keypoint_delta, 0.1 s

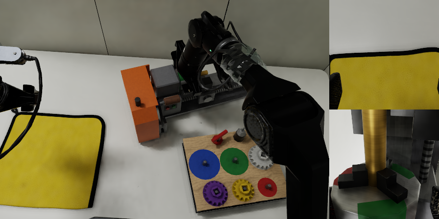R 53 597 455, -15 97 16, 28 20 -94, 79. L -334 479 321, 4 82 57, 100 1 -9, 80. Camera 708, 0 86 51, 100 0 0

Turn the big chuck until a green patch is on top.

R513480470488461546483506549 L500500500495500500504500499
